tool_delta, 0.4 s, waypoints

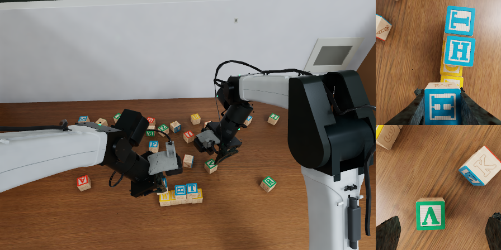R 76 501 383, -40 89 -20, -53 -5 85, 65. L -67 496 274, 47 88 9, 21 -1 -98, 30. Camera 569, 1 70 72, 100 -1 0

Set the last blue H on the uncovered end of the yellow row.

R495499503499502495501 L507502511499503510489
